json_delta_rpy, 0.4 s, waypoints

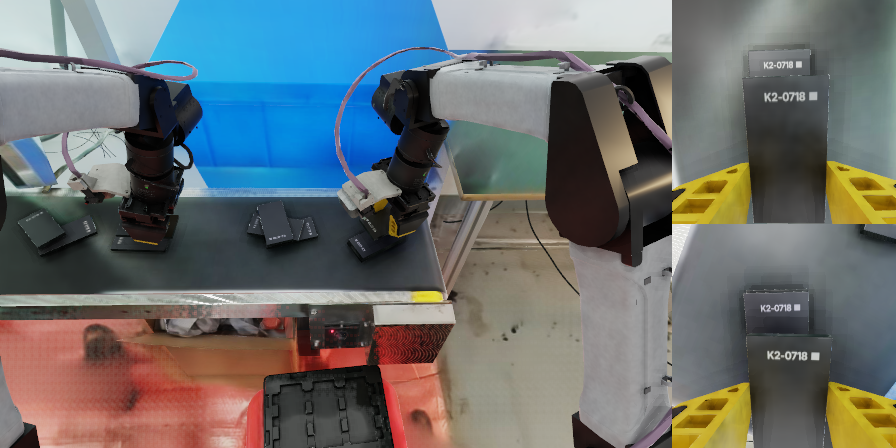R 378 -118 48, -8 20 -98, 87 48 3, 44. L 377 256 47, 2 27 -96, 100 -5 1, 43. Camera -53 -5 577, 62 -4 -78, -4 -100 3

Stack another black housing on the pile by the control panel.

{"right": {"position": {"x": -11.7, "y": 10.4, "z": -4.9}, "rotation": {"roll": -1.6, "pitch": 2.4, "yaw": 1.1}, "grip": 0.34}, "left": {"position": {"x": -2.6, "y": 12.0, "z": -7.9}, "rotation": {"roll": 0.5, "pitch": 1.0, "yaw": -0.3}, "grip": 0.36}}
